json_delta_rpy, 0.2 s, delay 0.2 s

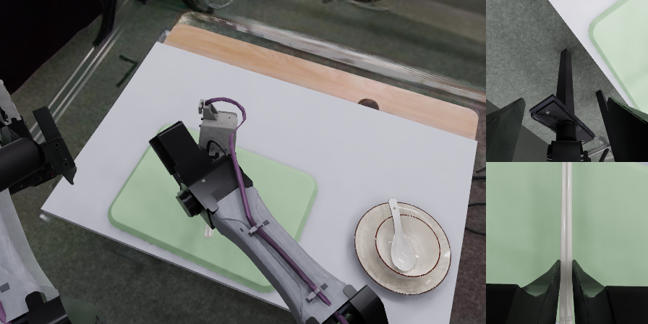R 335 237 113, 59 16 -79, 25 -97 -1, 11. L 172 446 259, 19 24 -95, 79 -61 0, 87. Camera 37 64 837, 44 18 -88, 37 -93 0

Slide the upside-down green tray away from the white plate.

{"right": {"position": {"x": 11.9, "y": -19.4, "z": 10.6}, "rotation": {"roll": 0.2, "pitch": -0.3, "yaw": 0.7}, "grip": 0.00}, "left": {"position": {"x": 0.8, "y": -2.7, "z": -0.7}}}
